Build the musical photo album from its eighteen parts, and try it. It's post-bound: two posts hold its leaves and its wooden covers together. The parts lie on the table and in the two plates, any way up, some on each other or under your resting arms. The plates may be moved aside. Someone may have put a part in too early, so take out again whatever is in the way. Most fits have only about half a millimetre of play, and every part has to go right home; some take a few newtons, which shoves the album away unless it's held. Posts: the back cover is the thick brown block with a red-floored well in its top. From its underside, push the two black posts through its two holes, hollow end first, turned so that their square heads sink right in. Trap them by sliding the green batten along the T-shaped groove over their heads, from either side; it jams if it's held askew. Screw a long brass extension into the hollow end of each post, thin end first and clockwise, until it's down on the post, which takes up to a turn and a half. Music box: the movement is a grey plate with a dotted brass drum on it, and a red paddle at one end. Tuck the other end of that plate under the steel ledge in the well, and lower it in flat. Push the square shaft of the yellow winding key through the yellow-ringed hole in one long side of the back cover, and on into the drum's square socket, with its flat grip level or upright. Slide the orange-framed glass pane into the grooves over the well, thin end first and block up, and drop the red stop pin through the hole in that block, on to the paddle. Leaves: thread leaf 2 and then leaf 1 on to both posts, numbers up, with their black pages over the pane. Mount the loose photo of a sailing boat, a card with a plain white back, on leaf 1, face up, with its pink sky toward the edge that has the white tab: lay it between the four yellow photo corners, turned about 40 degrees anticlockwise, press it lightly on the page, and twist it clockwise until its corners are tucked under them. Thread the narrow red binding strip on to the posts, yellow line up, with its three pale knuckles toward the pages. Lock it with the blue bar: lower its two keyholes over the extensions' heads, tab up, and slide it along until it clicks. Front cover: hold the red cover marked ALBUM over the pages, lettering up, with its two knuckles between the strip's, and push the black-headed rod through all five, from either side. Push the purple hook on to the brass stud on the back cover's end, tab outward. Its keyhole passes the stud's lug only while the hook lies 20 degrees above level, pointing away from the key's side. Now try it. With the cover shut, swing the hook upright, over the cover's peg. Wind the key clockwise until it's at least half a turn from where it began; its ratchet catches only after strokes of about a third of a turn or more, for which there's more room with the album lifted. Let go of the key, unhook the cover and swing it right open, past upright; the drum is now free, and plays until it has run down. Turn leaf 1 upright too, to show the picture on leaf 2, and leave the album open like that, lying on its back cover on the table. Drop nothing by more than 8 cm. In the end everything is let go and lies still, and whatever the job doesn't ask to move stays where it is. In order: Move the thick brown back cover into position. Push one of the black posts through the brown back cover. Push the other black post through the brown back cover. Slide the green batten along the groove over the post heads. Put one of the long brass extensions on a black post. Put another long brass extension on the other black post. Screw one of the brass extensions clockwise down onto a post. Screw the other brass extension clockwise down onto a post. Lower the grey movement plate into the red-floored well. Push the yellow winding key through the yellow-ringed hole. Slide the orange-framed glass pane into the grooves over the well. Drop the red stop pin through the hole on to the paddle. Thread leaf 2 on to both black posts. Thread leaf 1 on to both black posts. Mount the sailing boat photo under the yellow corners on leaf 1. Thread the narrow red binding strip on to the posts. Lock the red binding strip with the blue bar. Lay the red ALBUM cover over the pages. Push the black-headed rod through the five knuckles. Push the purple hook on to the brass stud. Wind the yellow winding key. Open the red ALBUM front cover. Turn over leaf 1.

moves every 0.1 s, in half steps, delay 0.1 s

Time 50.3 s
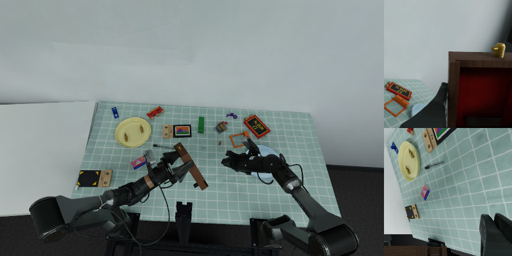C558 R542713339443575535570566472006 L504680330583479551534446423086

R550524533509494477506
R558528534506494476506
R571534542508494471500
R554526531507494478500
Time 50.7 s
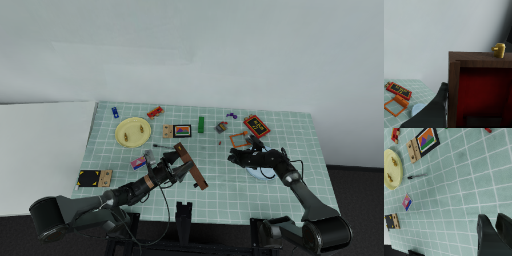C558 R550717345452580536578558476012 L504680330583479551534446423086

R558526528504494476500
R568526530504494474500
R580532535504494472500
R562524526505494478500
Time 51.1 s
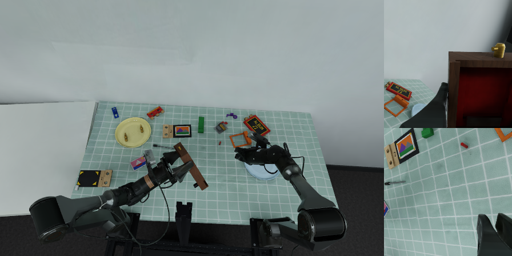C558 R561723350464586535587545479012 L504680330583479551534446423086

R564524524503492478507
R572526524502492476507
R584530525500490474500
R565522518501492480500
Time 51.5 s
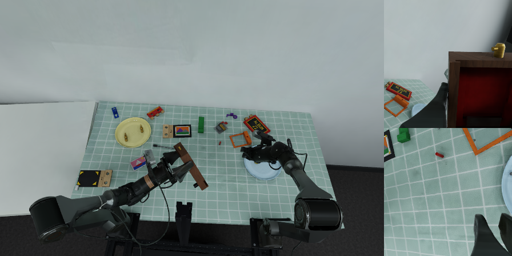C558 R572728353473590533592534482018 L504680330583479551534446423086

R567522514501492480500
R575526511499490478500
R587530513498490474500
R567522510499490480500
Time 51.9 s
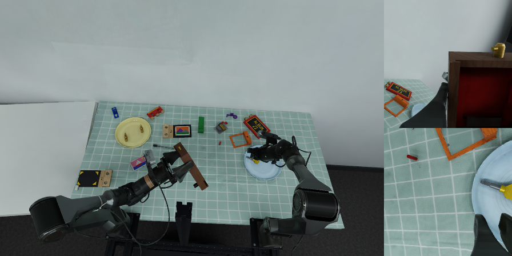C558 R581732355480593530596525486018 L504680330583479551534446423086

R569522508499490480507
R576524503497490480507
R584528503495488478500
R566520502497490482500
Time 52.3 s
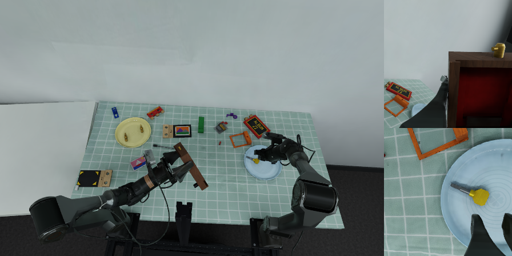C558 R592737355488596526598515490025 L504680330583479551534446423086

R558516500497490486500
R554514499497492488500
R552514497495492488500
R540510498497494490500
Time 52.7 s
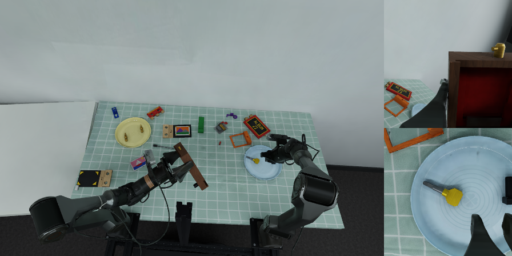C558 R601741355494597522600508495025 L504680330583479551534446423086

R534506498498494492500
R530506498500496492500
R530506498500496494500
R524504499
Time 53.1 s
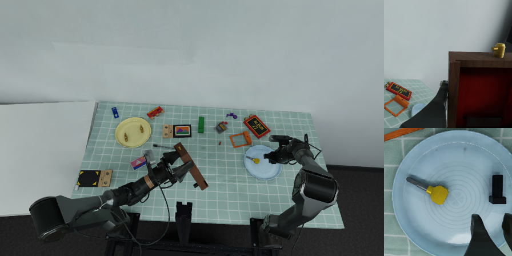C558 R605742354497598520600504497025 L504680330583479551534446423086

R522502499500498496500
R522502499500498494500
R520502501
R520502499
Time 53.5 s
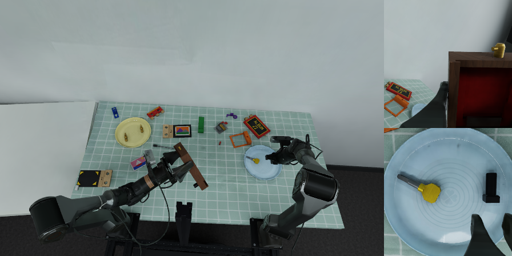C558 R607743353498598518600502499025 L504680330583479551534446423086

R518500501502498496500
R518500501
R516500501
R514498501
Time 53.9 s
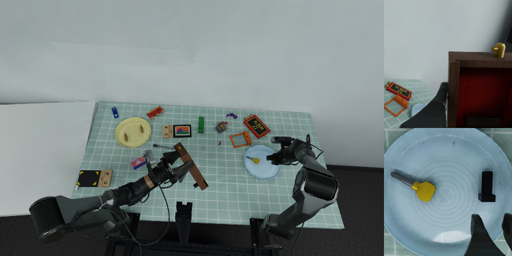C558 R609744353499598518600501500025 L504680330583479551534446423086

R510498501
R508496501
R508496501
R508498501
R508496501
R508496501
R508498501
R508498501
R508496501
R508498501
R508498501
R508496501
R508496501
R508496501
R508498501
R508498501
R506498502
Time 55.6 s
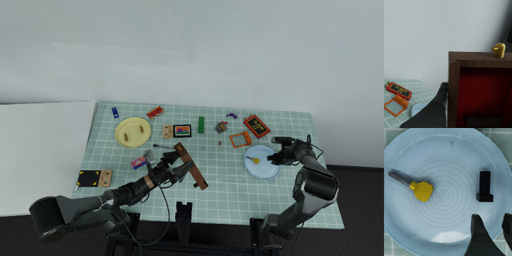C558 R610744353499598518600501500025 L504680330583479551534446423086

R506498502
R506498502
R506498502
R506498502
R506498502
R504498502
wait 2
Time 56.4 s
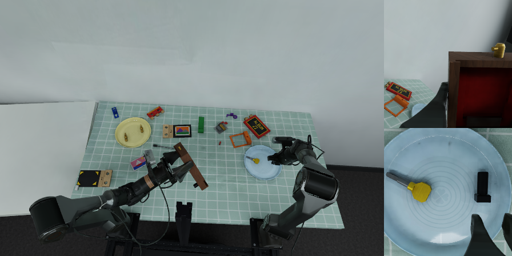C558 R610744353500598519600500500025 L504680330583479551534446423086

hold
R502514504
R502526506
R500530504
R496530502
R494530498496500502500
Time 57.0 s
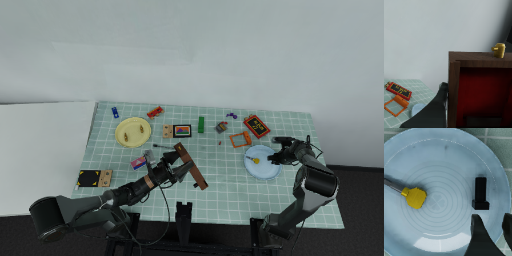C558 R611747355501598520600499500025 L504680330583479551534446423086

R492528497
R490520495
R490518497
R490520497
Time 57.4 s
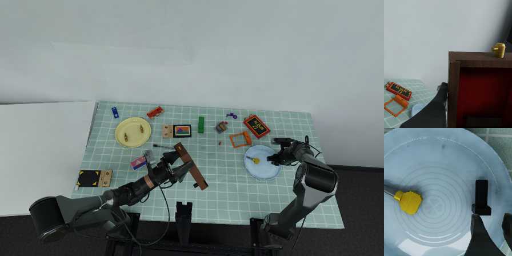C558 R612750355501598519600499500025 L504680330583479551534446423086

R488520497
R488520495
R488516495
R488516493
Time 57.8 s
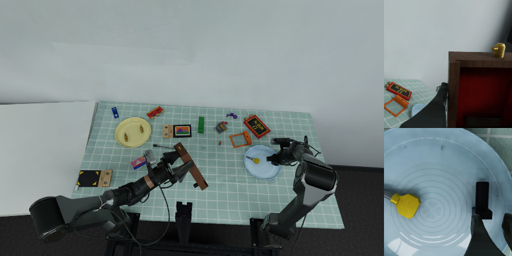C558 R612751356502598519600498501025 L504680330583479551534446423086

R488516493
R488516493
R488516493
R488516493
R488516493
R488514493
R488514493
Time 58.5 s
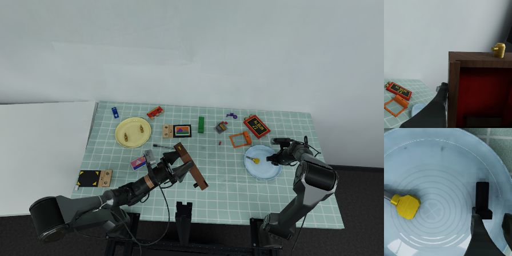C558 R612751356502598520600498501025 L504680330583479551534446423086

R487514491
R488514493
R487516491
R488514493
R488514493
R487516491
R489514491
R489514491
R489514491
R489514491
R489514491
R489514491
R489514491
R489514491
R489514491
R489514491
R489514491
R489514491
R489516491
R489514491
R489514491
R489514491
R489514491
R489514491
R489514491
R489514491
R489516491
R489514491
R489514491
R489514491
R489514491
R489514491
R489514491
R489514491
R489514491
R489514491
R489514491
R489514491
R489514491
R489516491
R489514491496500504482
R489514491496500504482
R491514491496500504492
R491514489
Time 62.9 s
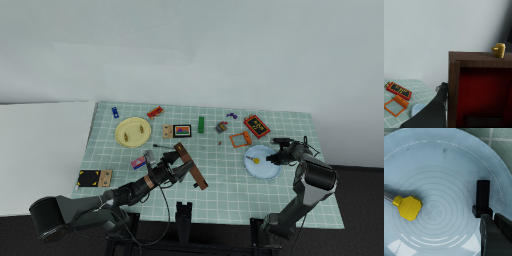C558 R612751357501598520600499501005 L504680330583479551534446423086

R491514489
R491514489
R491514489
R491514489
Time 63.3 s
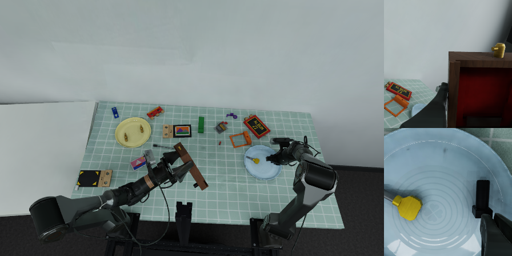C558 R612751357501598521600499502005 L504680330583479551534446423086

R491514489496502504500
R491512489
R491512489
R491512489
R491512489
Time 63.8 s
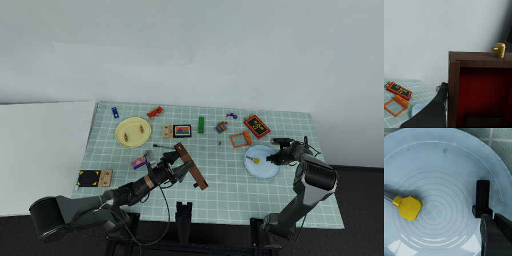C558 R612751357501598521600499502005 L504680330583479551534446423086

R491512489
R493512488
R493512488
R493512486
R491512489
R491512489
R495500490
R498488494498500500500
R498476492498500500507
R497464490498500500507
R497460486498502500513
R497458488498502500509
R499462490500502500509
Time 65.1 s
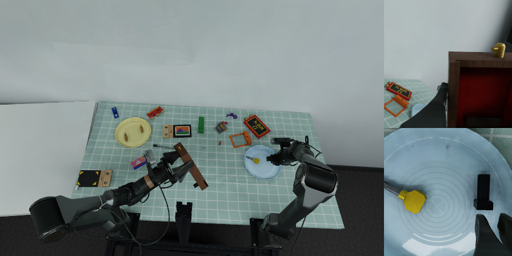C558 R611749355500598519600500501018 L504680330583479551534446423086

R499466490500500500505
R501472492500500500505
R504474494
R504476496
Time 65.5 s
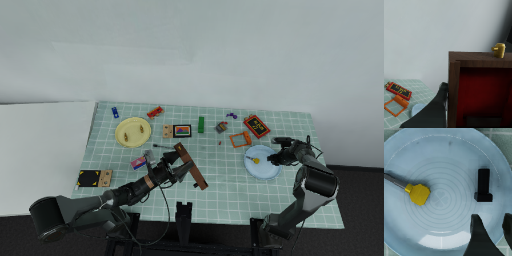C558 R610747354499598518600501501026 L504680330583479551534446423086

R504478498
R504480500
R504480500
R504480500
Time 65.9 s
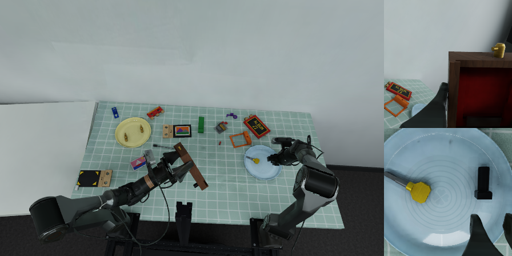C558 R610746353499598518600501501027 L504680330583479551534446423086

R504482500
R504482500
R504482500
R504482500
R504482500
R504482500
R504486500
R504492500
R502496500
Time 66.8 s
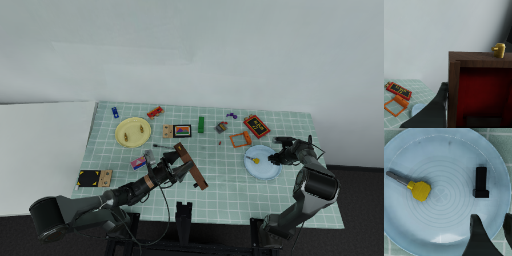C558 R610744353499598519600501501027 L504680330583479551534446423086

hold
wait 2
R497512510
R495526516
R495526516
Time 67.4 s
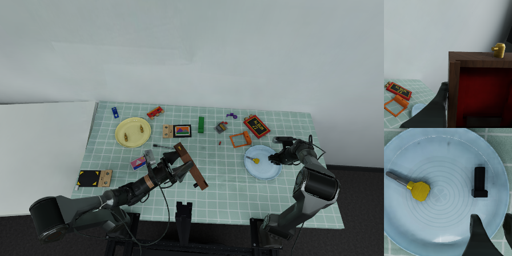C558 R611744353499598518600501500027 L504680330583479551534446423086

R495530516
R495530518
R495526516502498500500
R497526514
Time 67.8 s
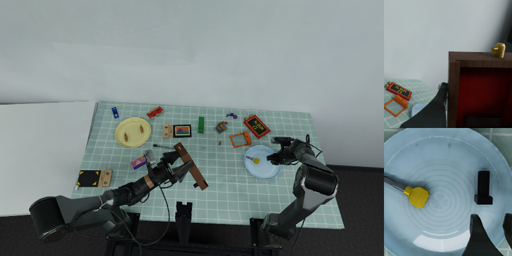C558 R610748355499598518600501500027 L504680330583479551534446423086

R497524512
R497524510
R495522508
R493522508
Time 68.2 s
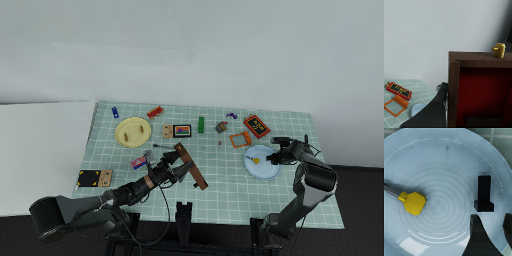C558 R611750356500598518600500501027 L504680330583479551534446423086

R492522506
R492520504
R492518504
R492518502
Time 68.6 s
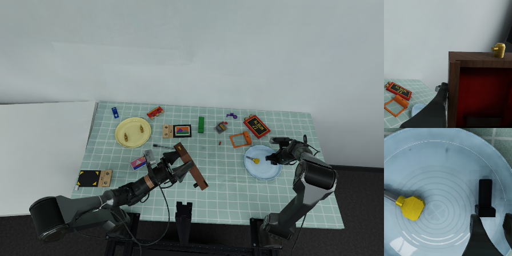C558 R611752357500598518600500501027 L504680330583479551534446423086

R492516500
R492514500
R492512500
R492512500
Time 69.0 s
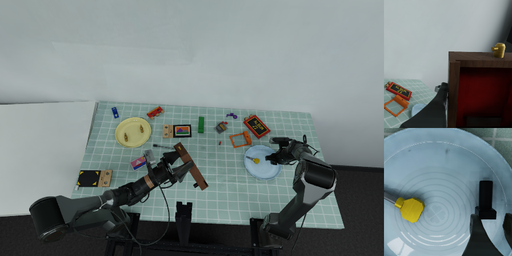C558 R611752357500598519600500501027 L504680330583479551534446423086

R492512499
R492512499
R492512500
R492514499
R492514499
R492514499
R492512499
R492512499
R494510498
R494510498
R494510498
R496510498
R496510498
R494508498
R496508498
R496508498
R496508498
R496508498
R496508498
R496506498
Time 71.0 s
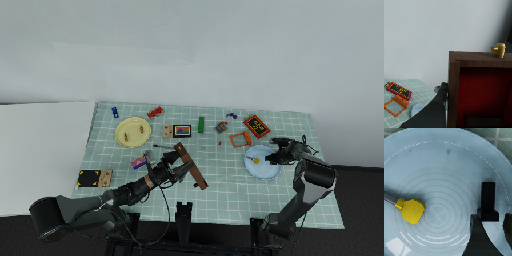C558 R610753357500598519600500501027 L504680330583479551534446423086

R496504498
hold
hold
hold
R498502500500498500480
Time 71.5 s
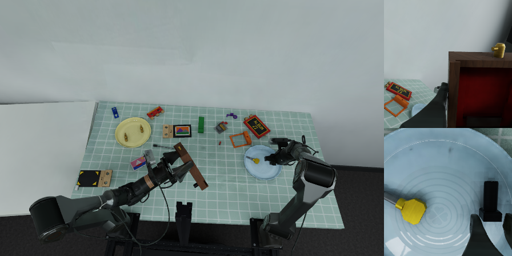C558 R610753357499598518600500501027 L504680330583479551534446423086

R500502500500498500480
R500500500500498500491
R500500500500500500491
R500500500500500500491
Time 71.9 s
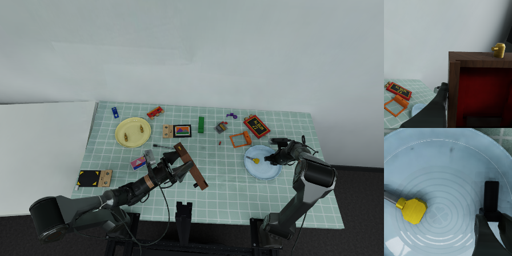C558 R610753357499598519600500502017 L504680330583479551534446423086

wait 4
R500478498
R500454498
R486442501502488494490
R470436508503474488490
R459446511507462482490
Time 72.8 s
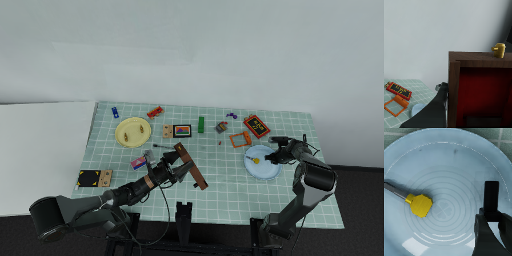C558 R608749357499598519600500505017 L504680330583479551534446423086

R453452511509456481490
R450458509509456481490
R448464505509454479490
R448464503511452479490
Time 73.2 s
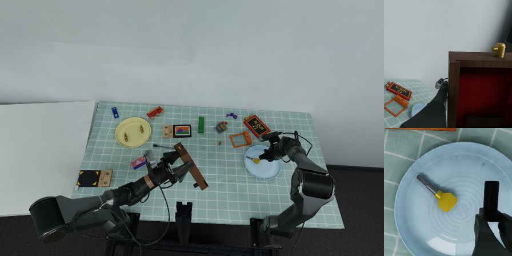C558 R599742359503597524596490528017 L504680330583479551534446423086

R448464505513452479490
R448462507515454479490
R448460507515454479490
R446460505517454481490
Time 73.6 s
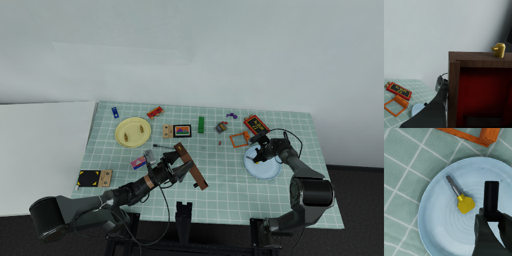C558 R590738360505595530584479551017 L504680330583479551534446423086

R446460503517454481490
R444460501519452483490
R444458501519452483490
R444458499521454483490
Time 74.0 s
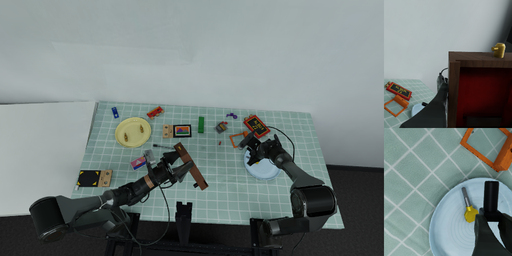C558 R580733360505592538566468568017 L504680330583479551534446423086

R444456498521454483490
R443456494521454485490
R441456492523454485490
R441456490523454487490
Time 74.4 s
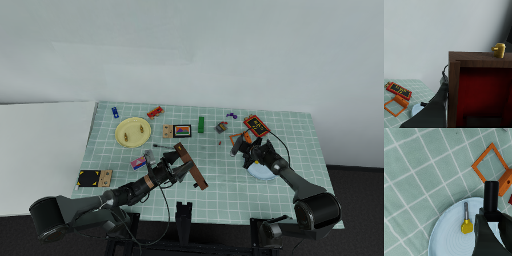C558 R569727358501588547543457579017 L504680330583479551534446423086

R441456488523454487490
R441456486523454489490
R441456482525454488490
R441456480525454488490
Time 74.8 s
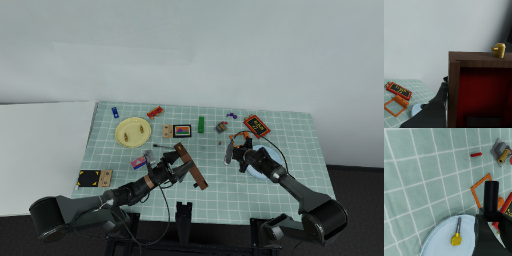C558 R559722355493583555519447582017 L504680330583479551534446423086

R440454478525454488490
R440454474527454490490
R442454472528454492490
R444454467528456492490
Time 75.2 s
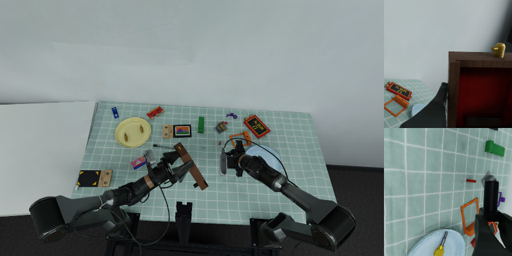C558 R548716350482577562495437577017 L504680330583479551534446423086

R444452465528456494490
R445452461528456494490
R445454459528456496490
R449454455528456496490
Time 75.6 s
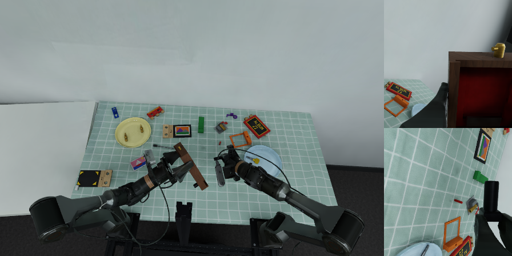C558 R539711344469570565474428565017 L504680330583479551534446423086

R453456457528458496490
R468464470522470499490
R474470476518476499490
R477472477516478501490
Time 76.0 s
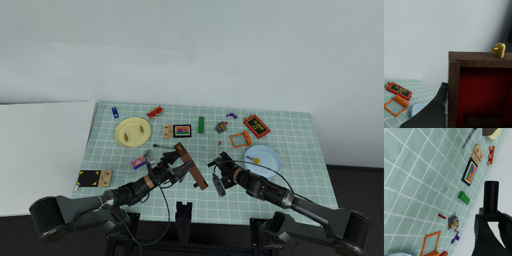C558 R532706337457563564460423549017 L504680330583478551534446423086

R483476481514484501490
R483478485512488501490
R483482487510490503490
R485484489508494503490
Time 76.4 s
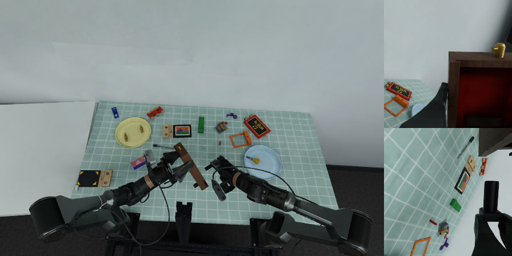C558 R528704333450560563455420540017 L504680330583478551534446423086

R492486493506496504490
R492486495
R492490495
R494492496
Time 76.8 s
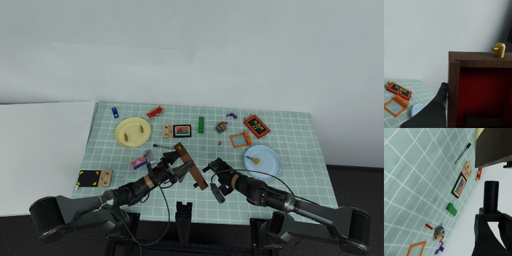C558 R526704331448558563455419537017 L504680330583478551534446423086

R498494500
R498498502
hold
R500500504
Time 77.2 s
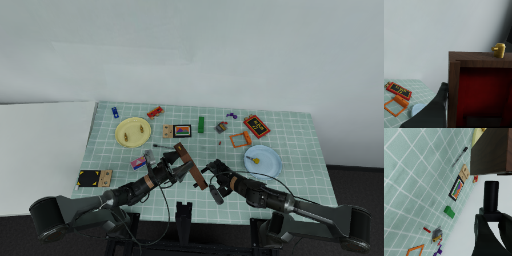C558 R524703330447557563456418537017 L504680330583478551534446423086

R502498504
R504498504
R504498506
R504498508
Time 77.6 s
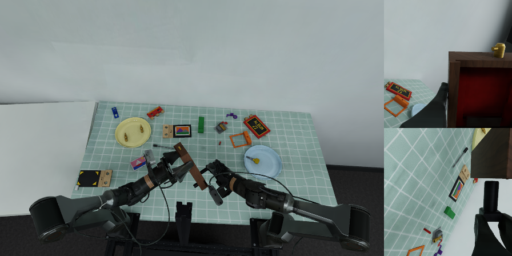C558 R524703330447557563456418537017 L504680330583478551534446423086

R504498508
R504496506
R504496506
R504496506
R504496508
R504496508
R504496506
R504496506
R504496508
R504496508
R504496508
R504496506
R504496506
R504496506
R504496506
R502496506
R502496506
R502496506
R502496506
R502496506
R502496506
R502496506
R502496504
R502496504
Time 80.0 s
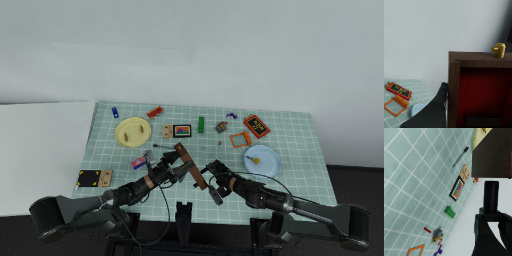C558 R524703330447557563455418537017 L504680330583478551534446423086

R502496504
R502496504
R502496504
R502496504
R502496502
R500496502
R502496502
R502496504
R502496502500502498490
R502496502
R500496502
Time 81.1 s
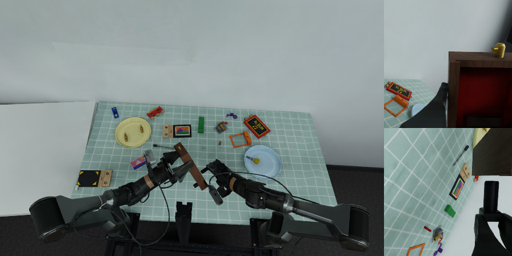C558 R524704330448557564455419537017 L504680330583478551534446423086

R498494502
R498494502
R498494502
R498494502
R498494502
R498494502
R498494502
R500494502
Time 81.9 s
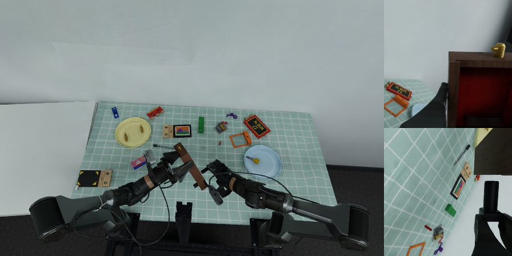C558 R524704330449558564454419537017 L504680330583478551534446423086

R500496502
hold
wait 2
R496498496
R490498493500500502490
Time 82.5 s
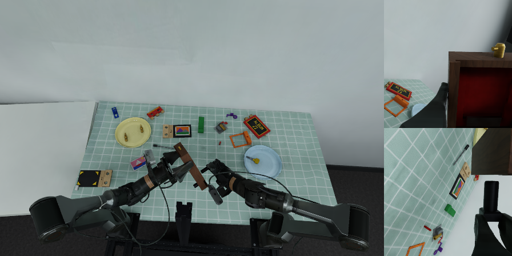C558 R524703330449558564455419537017 L504680330583478551534446423086

R490498493
R490498495
R490496497
R490498497
